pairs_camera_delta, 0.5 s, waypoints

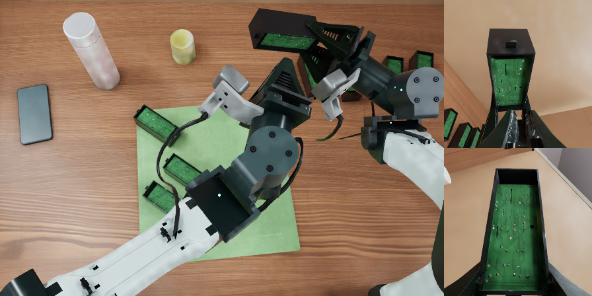R 135 -179 631, -84 -53 -8, 34 -41 -85, 40. L 91 -116 579, 23 -91 35, 32 -27 -91, 4. Camera 863, 1 -35 -94

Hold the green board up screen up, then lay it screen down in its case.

R: position x=-7 y=-12 z=-31 rotation rx=+3.4 ry=-0.9 rz=+1.5 grip=-10 | L: position x=+2 y=-13 z=+8 rotation rx=-0.5 ry=-1.0 rz=-0.1 grip=-1
